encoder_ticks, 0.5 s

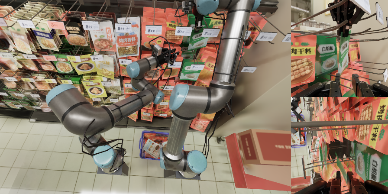R joints 86 -63 18 -60 -101 -271, 636 -222 1472, 24 -21 -95, 96 -5 26, 16. L joints 49 -84 110 -201 -101 -179, 553 -117 1373, 61 -79 -8, -79 -61 0, 26. Camera -129 43 1941, 53 1 -85, 5 -100 2
3024,1329,2252,1368,902,-1038,16,2602,1087,3305,-241,904,11,26

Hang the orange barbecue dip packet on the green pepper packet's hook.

3024,1328,2247,1373,902,-1038,21,2602,1087,3305,-241,904,11,26
